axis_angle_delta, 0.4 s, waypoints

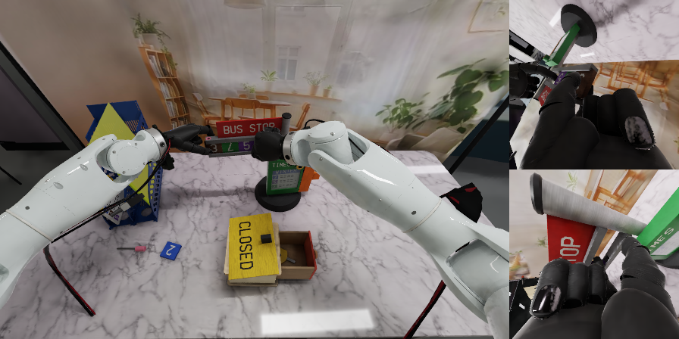R 605 -57 270, 63 -9 -77, -25 -97 -8, 54, tips 4 -103 205, 11 -172 203, -3 -121 122, 12 -123 89, 27 -118 103. L 597 119 260, 2 -85 -53, 100 5 -4, 20, tips -10 123 214, -17 150 198, -22 118 121, -8 119 114, 8 117 107. Camera 90 -12 704, 68 0 -73, 0 -100 0

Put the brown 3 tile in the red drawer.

right position: 0.0 0.0 0.0; gripper: 5.7; thumb: 0.0 0.0 0.0; index: 0.0 0.0 0.0
left position: 0.0 -0.2 0.0; rotation: -0.12 -0.01 0.99 0.5; gripper: 0.0; thumb: 0.6 0.9 -0.5; index: 0.3 -0.5 -0.3; middle: 0.0 0.0 0.0
